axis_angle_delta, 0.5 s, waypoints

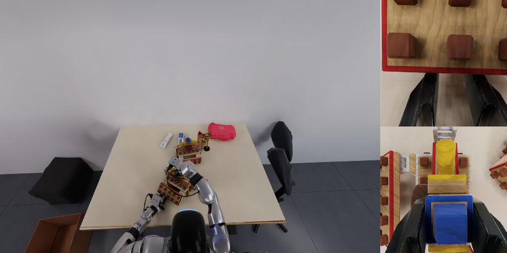R 366 73 167, 25 44 -86, 88 -48 0, 31. L 282 151 23, 84 -46 -29, -48 -88 2, 24. Camera -61 -8 1004, 70 1 -72, 2 -100 1

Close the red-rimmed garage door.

right position: 0.0 0.0 0.0; rotation: 0.04 0.44 0.90 0.1; gripper: 0.0
left position: -3.0 2.3 2.1; rotation: 0.72 0.69 0.02 3.5; gripper: 2.5
